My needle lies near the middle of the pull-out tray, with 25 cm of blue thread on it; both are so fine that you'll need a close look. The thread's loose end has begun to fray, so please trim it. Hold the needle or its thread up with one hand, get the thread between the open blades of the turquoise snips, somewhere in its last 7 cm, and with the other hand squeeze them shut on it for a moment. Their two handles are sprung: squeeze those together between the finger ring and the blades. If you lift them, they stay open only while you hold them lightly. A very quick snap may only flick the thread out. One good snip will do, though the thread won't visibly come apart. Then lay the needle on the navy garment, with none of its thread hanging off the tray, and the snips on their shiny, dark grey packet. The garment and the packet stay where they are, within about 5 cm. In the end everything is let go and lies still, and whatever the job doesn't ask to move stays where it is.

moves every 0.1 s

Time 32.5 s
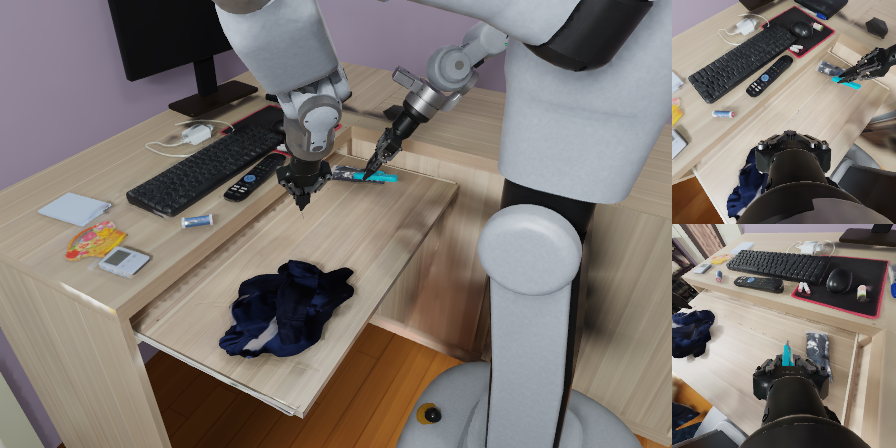C536 R513655515442581492505514599024e627550555 L480638450486592537595502531001e473504360

R494500516504503500500 L499518477498489499500
R496501515503503500500 L500517477498489498500
R494502519504503500500 L495518474498486499500e500518483
R495501517504503500500 L498517477498490499500e500516485
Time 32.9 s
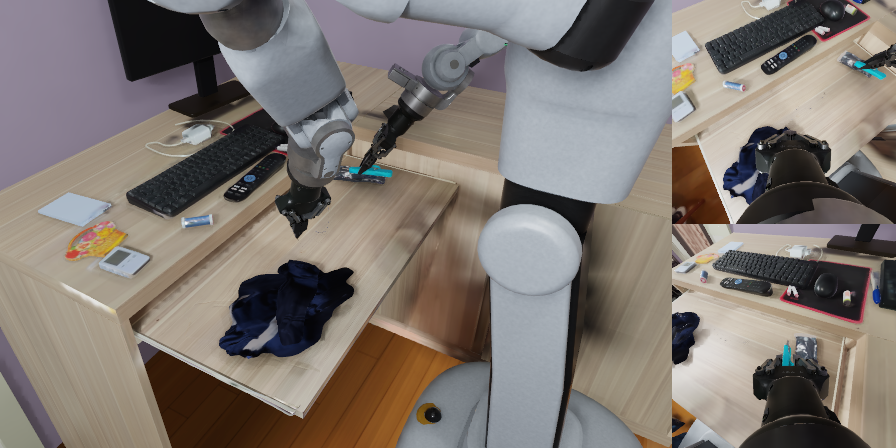C536 R511655521442581499510508599024e626551555 L479645440482593531588502547001e473510355

R494502515504503500500 L498514480499489498500
R494504518504503499500 L495516475498486498500
R495503515503503499500 L497515477498489499500
R494504516503502500500 L495515477498489499500e502513486
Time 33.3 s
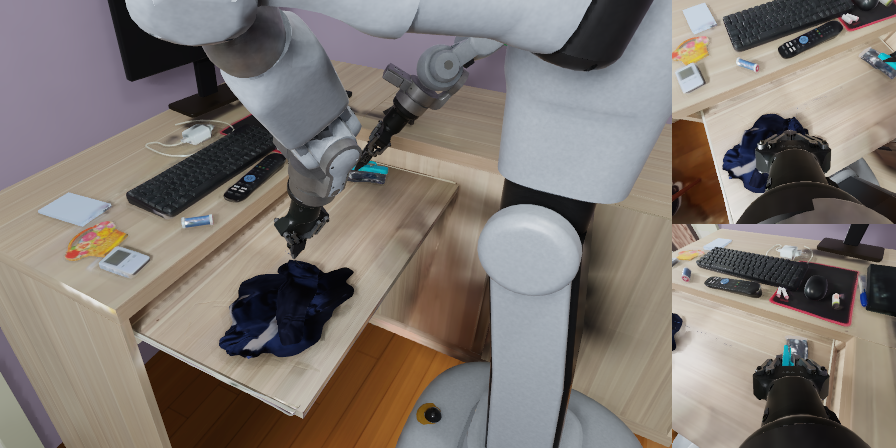C536 R509657527443582505513503599024e625552555 L478651431479594526580501560001e473514351

R494506515 L494515474498487498500
R495506515502502500500 L494514477499489499500
R497507511 L494511483499493500500
R497507505 L495511484499496499500
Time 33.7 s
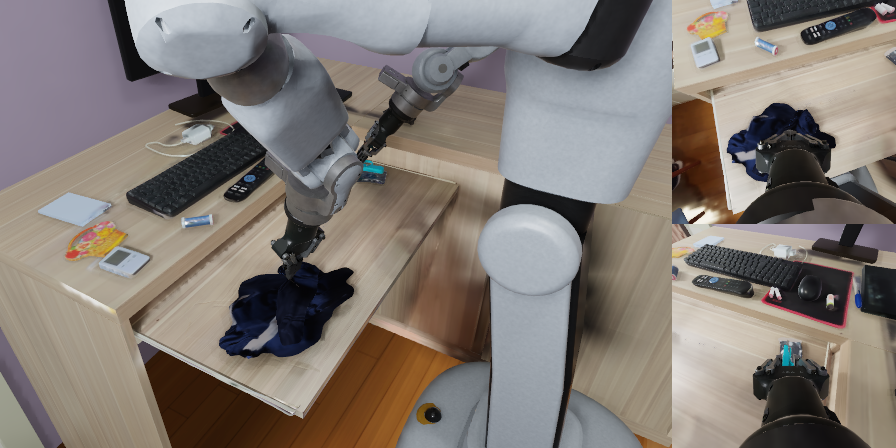C536 R507659532443582508515501599024e623553555 L476656423477595522571501570001e475518345

R499508504 L495510486499497500500
R500507503 L495509488499497500500
R501506502 L497507491e502505493
R501505502 L496505492e503505492
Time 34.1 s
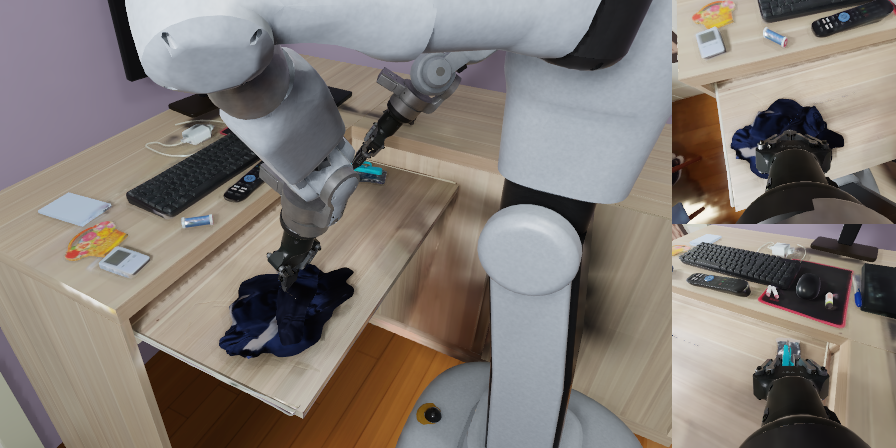C536 R506660533443581508515501599024e622554555 L474658419477595521570501572001e476520343

R501505501 L498504493500498500500
R500505501 L497504495
R500505501 L497505495
R501505501 L497505494500498500500
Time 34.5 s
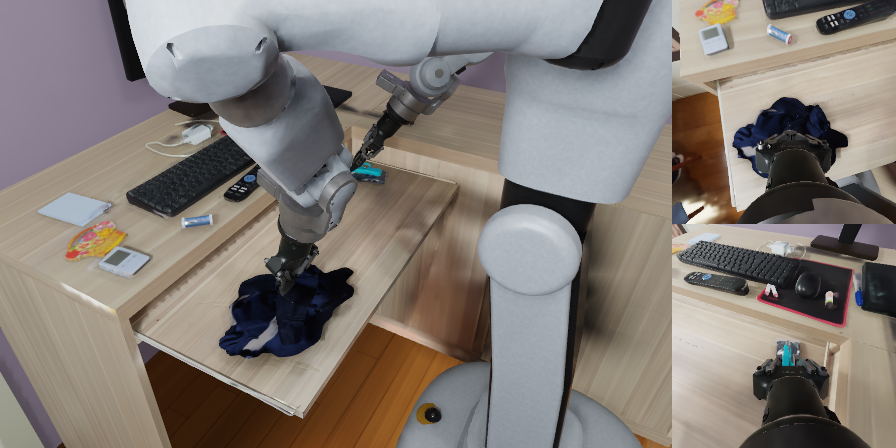C536 R506662534443581508515501599024e622554555 L474660417476595521569501573001e476521341

R501504500 L499504494
R501503500 L500502497
R501502499 L500501498
R501502500 L500501498
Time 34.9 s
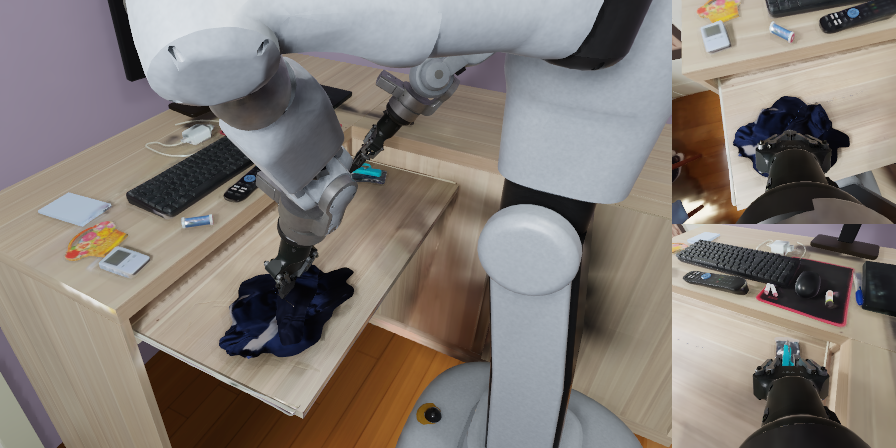C536 R506662534443582508515501599024e622554555 L473660417476595521568501573001e476521341

R501502500 L500501498
L500501498
L499501500
hold
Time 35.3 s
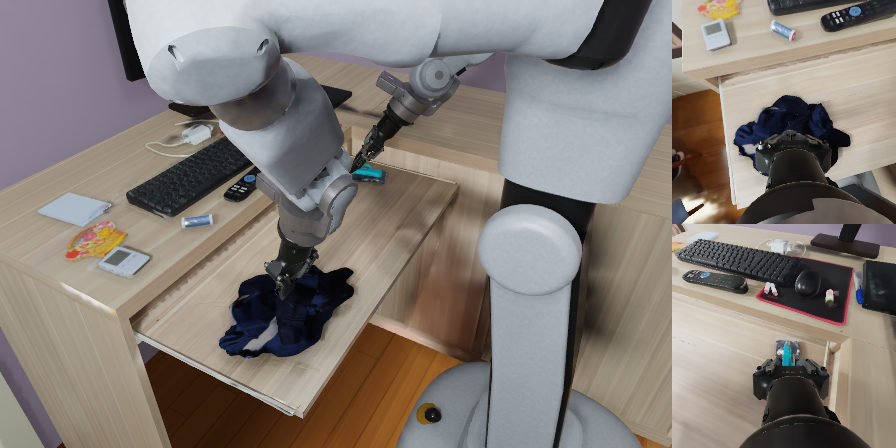C536 R506662534443582508515501599024e622554555 L473660416476595520568501574001e476521341

hold
hold
hold
hold
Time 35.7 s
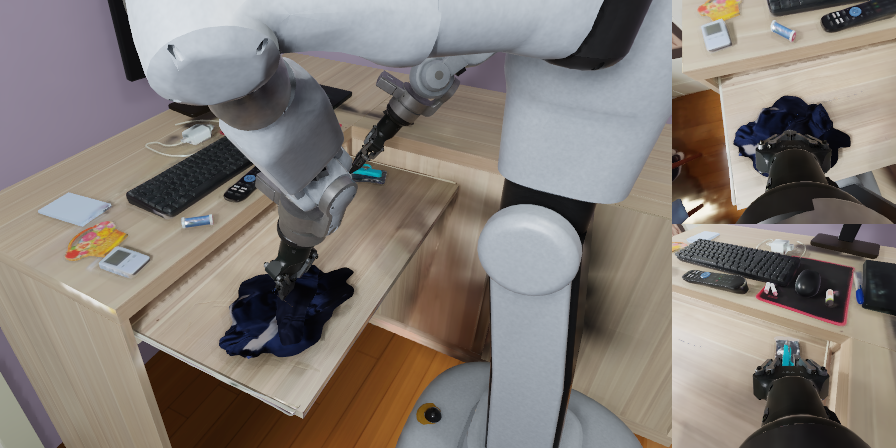C536 R506662534443582508515501599024e622554555 L473660416476595520568501574001e476521341

hold
hold
hold
hold
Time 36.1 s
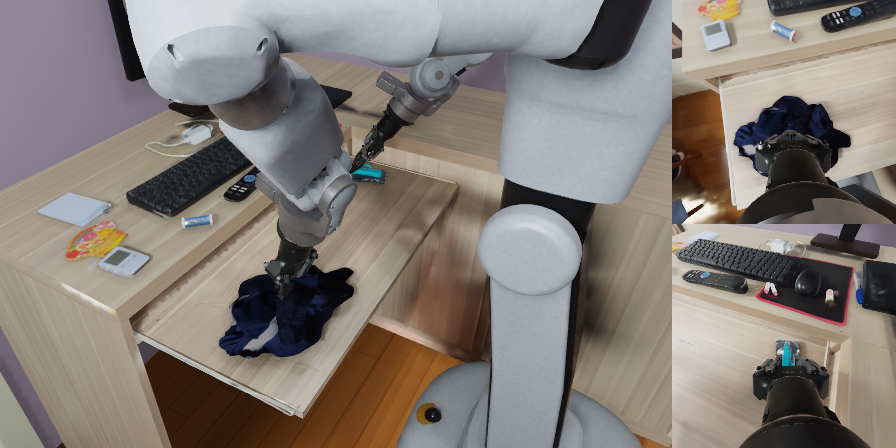C536 R506662534443582508515501599024e622554555 L473660416476595520568501574001e476521341

hold
hold
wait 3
R500500500500500500518 L501500500500500500516
R500500500500500500519 L501500500500500500516
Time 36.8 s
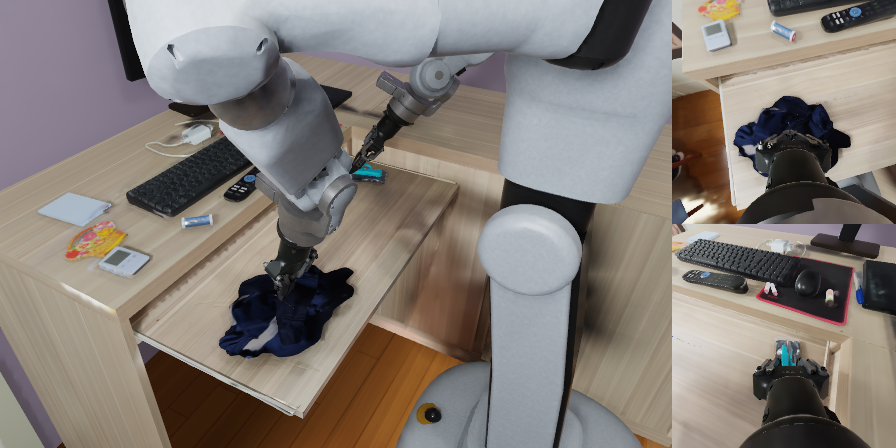C536 R506662534443582508515501599033e622554555 L473660416476595520567501574009e476521341

R500500500500500500513 L501500499500500500512
hold
hold
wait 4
R502489499 L501489499
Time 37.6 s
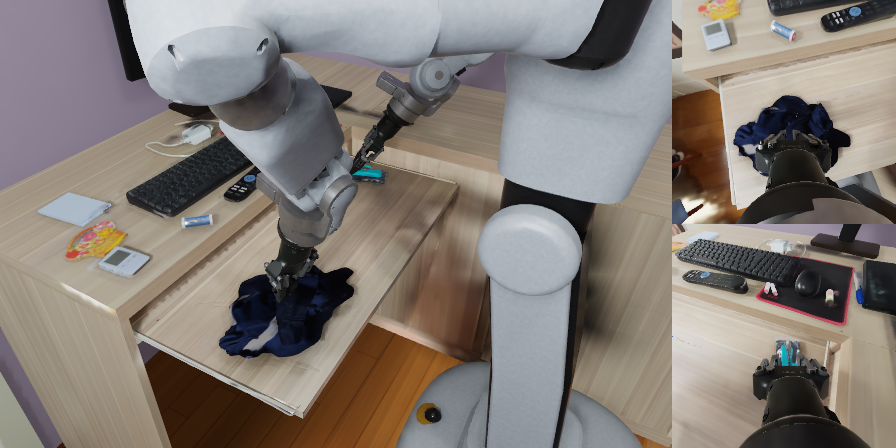C536 R507662534443582508515501599041e623553555 L473660416476595520567501574016e477520340

R504477499 L502478497
R511465500 L510468493
R517459499 L517463488
R526461496 L524464484e531498452
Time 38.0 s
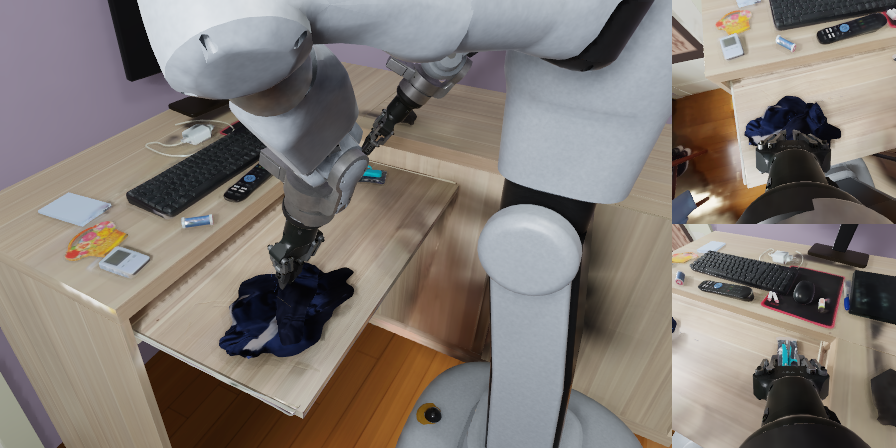C536 R513650533443582508515501599041e630547555 L477647411476595520567502574016e484516329

R529463495 L526467482e538507447
R519479497 L518481491
R505491500 L507493501
R499497501
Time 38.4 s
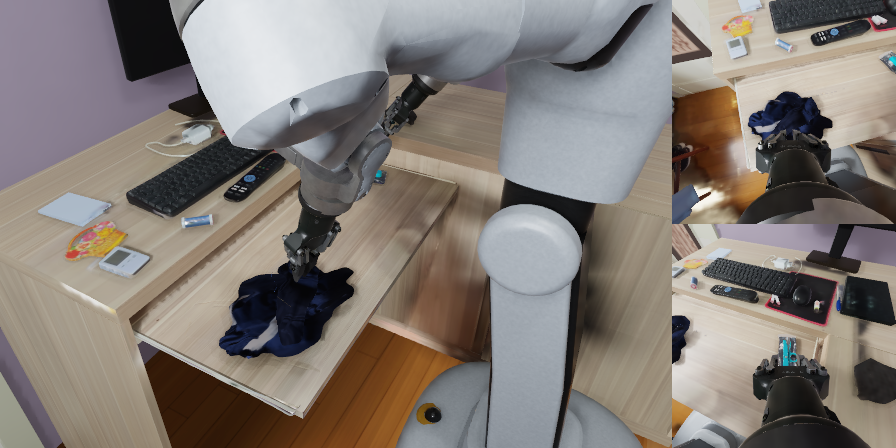C536 R519643532443582508515501599041e637540554 L483640408476595521567501574016e492517317

R500498502
R500498502
R500498502
R499498501
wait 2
